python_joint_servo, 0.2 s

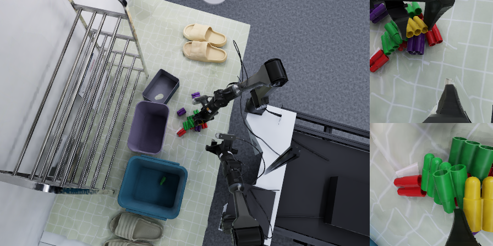R joints 27 84 -36 24 22 59, 249 -129 46, 25 34 -90, -72 -56 -41, 42. L joints -69 80 -47 11 22 4, 146 -34 130, 27 -55 -79, -96 -18 -21, 44. Camera 239 219 1309, 6 -25 -97, -97 -26 0
right.servo_j([0.474, 1.474, -0.622, 0.418, 0.386, 1.030])
right.gripper.move(0.042)
left.servo_j([-1.197, 1.396, -0.820, 0.198, 0.385, 0.066])
left.gripper.move(0.044)

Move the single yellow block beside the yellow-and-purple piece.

right.servo_j([0.478, 1.464, -0.630, 0.390, 0.408, 1.069])
right.gripper.move(0.000)
left.gripper.move(0.045)
